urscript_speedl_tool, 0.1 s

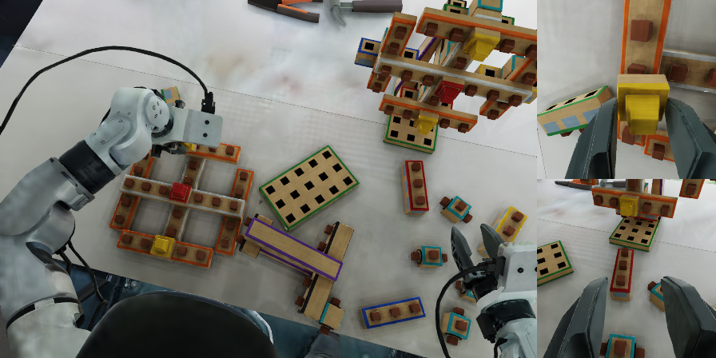R 286 545 142, -7 32 95, 100 1 7, 39. L -148 616 326, 16 96 22, -14 24 -96, 31. Camera 687, 0 92 38, 100 0 0

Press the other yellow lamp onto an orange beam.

speedl(in_tool([0.000, 0.000, 0.000, 0.00, 0.00, 0.00]), a=5) # right
rq_move(134) # right
speedl(in_tool([0.018, -0.005, 0.009, -0.02, -0.01, 0.07]), a=5) # left
rq_move(255) # left
